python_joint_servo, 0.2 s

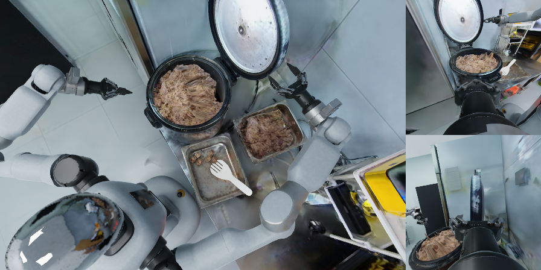R joints -146 -72 82 28 126 -1 -75, 740 -30 501, 21 98 0, 97 -21 -14, 97. L joints 155 -41 -123 -119 -62 29 56, 329 396 328, 65 -50 -57, -61 -79 0, 0. Camera 223 -134 1219, 20 18 -96, 68 -73 0
right.servo_j([-2.552, -1.263, 1.434, 0.484, 2.206, -0.016, -1.304])
right.gripper.move(0.097)
left.servo_j([2.703, -0.709, -2.147, -2.081, -1.075, 0.500, 0.971])
left.gripper.move(0.000)

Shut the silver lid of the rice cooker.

right.servo_j([-2.562, -1.299, 1.439, 0.444, 2.210, -0.027, -1.302])
right.gripper.move(0.096)
